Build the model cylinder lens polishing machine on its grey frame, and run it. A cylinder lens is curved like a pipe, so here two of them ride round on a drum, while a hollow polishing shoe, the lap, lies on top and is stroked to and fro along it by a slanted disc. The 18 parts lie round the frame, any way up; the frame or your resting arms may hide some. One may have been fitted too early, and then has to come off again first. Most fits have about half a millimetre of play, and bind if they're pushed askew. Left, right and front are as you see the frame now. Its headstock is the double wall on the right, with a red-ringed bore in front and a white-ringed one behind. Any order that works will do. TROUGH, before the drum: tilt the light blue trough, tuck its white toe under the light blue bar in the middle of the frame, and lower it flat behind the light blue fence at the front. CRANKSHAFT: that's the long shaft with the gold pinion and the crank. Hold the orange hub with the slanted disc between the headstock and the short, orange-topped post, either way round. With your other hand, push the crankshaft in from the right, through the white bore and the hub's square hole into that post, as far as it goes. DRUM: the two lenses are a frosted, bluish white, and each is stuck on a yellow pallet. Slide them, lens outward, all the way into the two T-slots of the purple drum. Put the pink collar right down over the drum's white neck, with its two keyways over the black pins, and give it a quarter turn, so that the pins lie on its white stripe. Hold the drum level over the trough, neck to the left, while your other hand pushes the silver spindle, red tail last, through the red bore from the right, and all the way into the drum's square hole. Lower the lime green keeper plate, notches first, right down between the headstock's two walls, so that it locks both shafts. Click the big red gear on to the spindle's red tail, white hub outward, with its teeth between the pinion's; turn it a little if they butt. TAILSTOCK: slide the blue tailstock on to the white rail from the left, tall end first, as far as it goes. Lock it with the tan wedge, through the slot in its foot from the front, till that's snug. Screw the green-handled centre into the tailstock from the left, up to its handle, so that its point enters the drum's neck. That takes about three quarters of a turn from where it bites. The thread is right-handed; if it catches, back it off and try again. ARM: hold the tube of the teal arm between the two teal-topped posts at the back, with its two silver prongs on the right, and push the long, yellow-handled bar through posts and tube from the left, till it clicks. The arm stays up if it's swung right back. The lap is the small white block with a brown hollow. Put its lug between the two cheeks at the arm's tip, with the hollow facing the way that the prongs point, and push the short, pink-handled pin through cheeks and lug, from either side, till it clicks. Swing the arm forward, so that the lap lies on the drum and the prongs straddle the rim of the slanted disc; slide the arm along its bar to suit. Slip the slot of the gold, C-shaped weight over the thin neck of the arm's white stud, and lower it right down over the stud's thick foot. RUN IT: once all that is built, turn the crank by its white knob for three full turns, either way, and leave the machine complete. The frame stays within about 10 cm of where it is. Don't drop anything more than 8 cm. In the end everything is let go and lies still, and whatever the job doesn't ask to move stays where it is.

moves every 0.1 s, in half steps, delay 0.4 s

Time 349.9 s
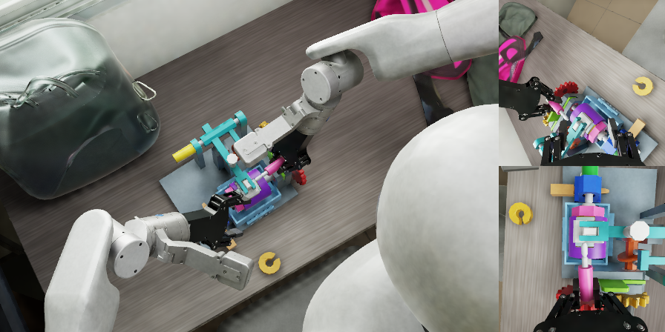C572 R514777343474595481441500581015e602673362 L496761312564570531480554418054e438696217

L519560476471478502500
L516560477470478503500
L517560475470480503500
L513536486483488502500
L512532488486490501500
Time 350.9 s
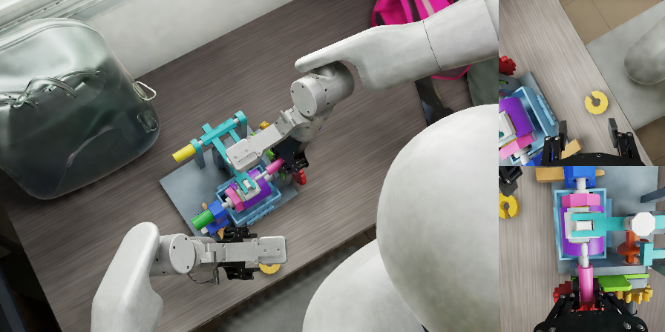C572 R515780343478597486444499583015e599676362 L502786302552584516511512401054e444706220

L507518495493496500500
L506516494493496500500
L505516496495496501500
L504516498495496501500
L505516496495496501500
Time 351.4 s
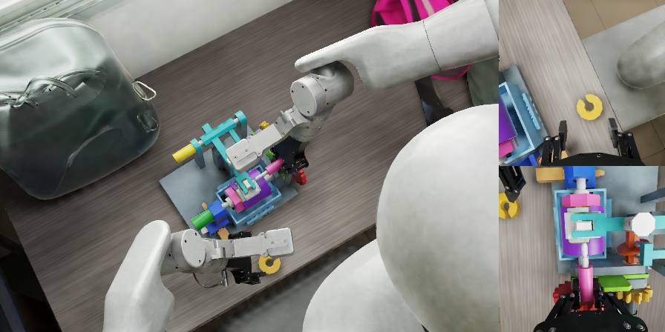C572 R515780343478597486444499583015e599676362 L504791301551585512517504402054e446710222

L505512496
L502506497
L499504497
hold
hold
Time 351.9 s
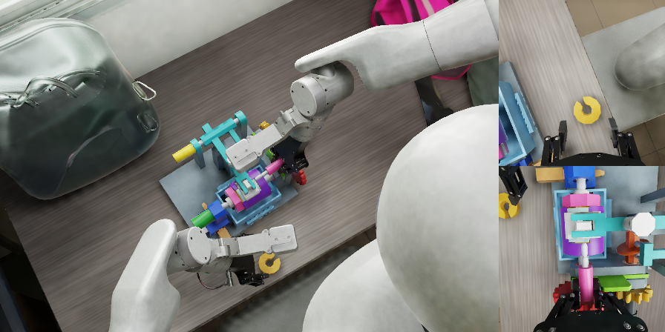C572 R515780343478597486444499583015e599676362 L505794301550586510520501402054e447711223

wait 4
R496500495
R492500493
R491500492
R490500494
R490500494
R495500497
hold
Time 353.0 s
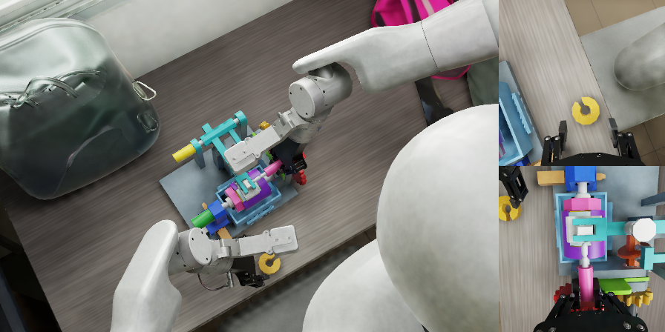C572 R514780342478596486443499583015e598676362 L505794301549586510520500402054e447711223

hold
hold
R492502493500502500490
R485502489
R485500489499502502490
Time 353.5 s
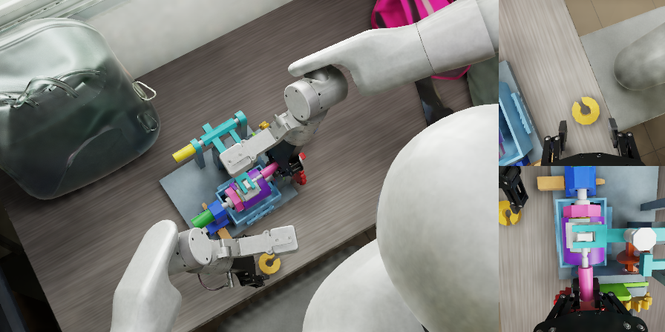C572 R512780342478596486444499583015e596677362 L505794301549586510520500402054e447711223

R489500491
R491500492
R487500490
R487500490
R489500491
R489498491
